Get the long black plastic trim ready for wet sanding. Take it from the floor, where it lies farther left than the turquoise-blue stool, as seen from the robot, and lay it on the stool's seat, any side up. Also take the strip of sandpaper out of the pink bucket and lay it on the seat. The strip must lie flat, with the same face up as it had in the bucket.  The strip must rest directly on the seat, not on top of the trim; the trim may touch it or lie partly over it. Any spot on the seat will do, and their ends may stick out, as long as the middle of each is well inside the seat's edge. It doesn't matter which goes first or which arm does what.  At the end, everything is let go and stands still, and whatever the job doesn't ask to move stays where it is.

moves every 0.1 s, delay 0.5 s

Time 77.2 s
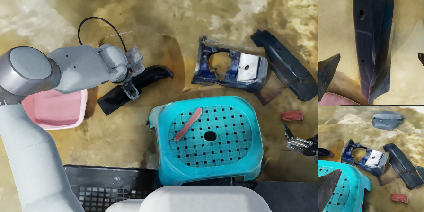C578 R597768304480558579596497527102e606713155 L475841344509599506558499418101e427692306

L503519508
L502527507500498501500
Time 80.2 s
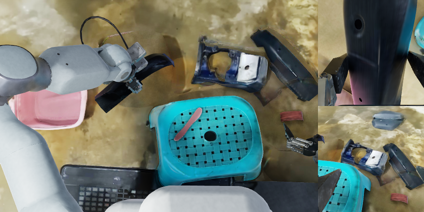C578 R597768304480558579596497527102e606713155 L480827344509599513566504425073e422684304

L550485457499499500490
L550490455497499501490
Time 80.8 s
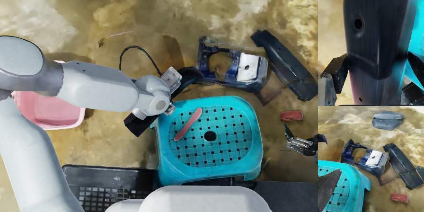C578 R597768304480558579596497527102e606713155 L505809322508598519573507432073e430677308

L538505470495497499490
L526511479497498500490e517537496
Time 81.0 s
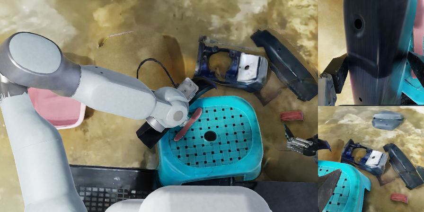C578 R597768304480558579596497527102e606713155 L515807313507598517574507433073e437680311

L521514484e509542493
L511516488
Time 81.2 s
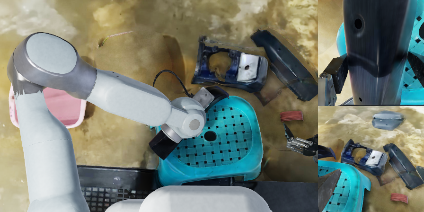C578 R597768304480558579596497527102e606713155 L524806305506599514575505434073e444685312

L507514494
L502509500e498515495
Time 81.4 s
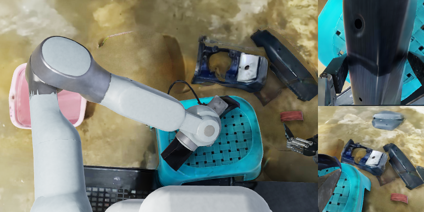C578 R597768304480558579596497527102e606713155 L533807298507599510576502435073e450692313

L499504499e496512496
hold
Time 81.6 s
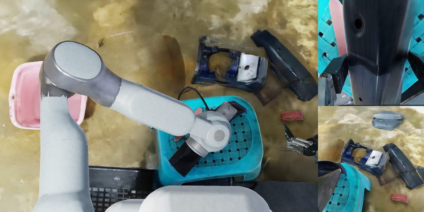C578 R597768304480558579596497527102e606713155 L538809294506599509577501436073e453698312

hold
hold
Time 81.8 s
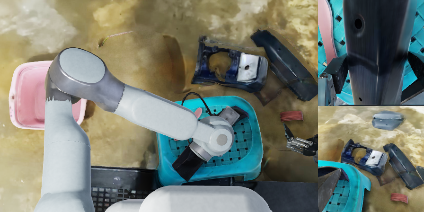C578 R597768304480558579596497527102e606713155 L540812292507599508577500436073e454704311

hold
L499500501500500500529
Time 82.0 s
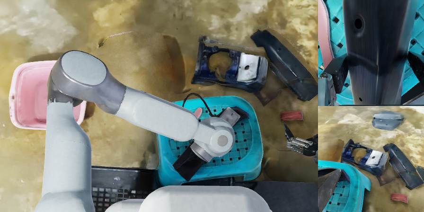C578 R597768304480558579596497527102e606713155 L540814291507599508577500436073e455706310

L500500500500500500529
L500500500500500500525
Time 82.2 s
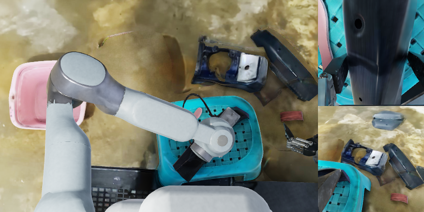C578 R597768304480558579596497527102e606713155 L540814291507599508577500436073e454707310

L500500500500500500509
hold
hold
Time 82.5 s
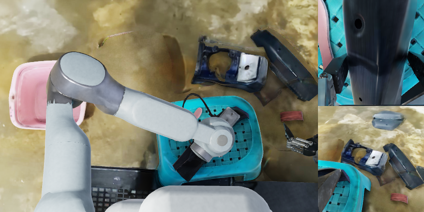C578 R597768304480558579596497527102e606713155 L540814291507599508577500436074e454707310

hold
hold
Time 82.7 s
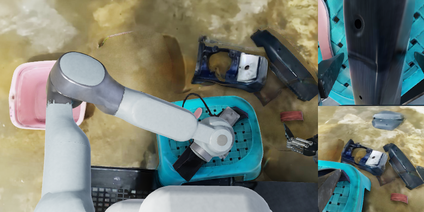C578 R597768304480558579596497527102e606713155 L540814292507599508577500436096e454707310

L499490499
L499480498
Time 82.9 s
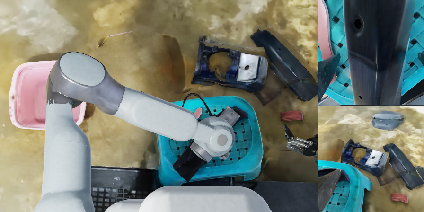C578 R597768304480558579596497527102e606713155 L540814292507599508577500436101e454707310

L499464499501500499500
L498455498502500498500e486487502
L494450499506500494500e475484500
L490449498509500491500
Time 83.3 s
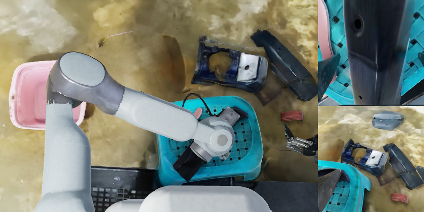C578 R597768304480558579596497527102e606713155 L540813291506599508577500436101e454707310

L479461503510501491500
L472473506510502492500
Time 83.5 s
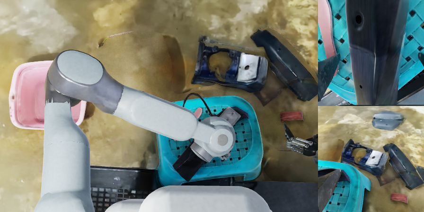C578 R597768304480558579596497527102e606713155 L539808291506599508577500436101e453705310

L469485506507501495500e458478489
L473490503504501496500e464479488
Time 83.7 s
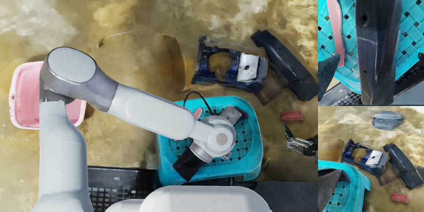C578 R597768304480558579596497527102e606713155 L538799291508599511578500437101e449701311

L479494505504500497500
L483496503
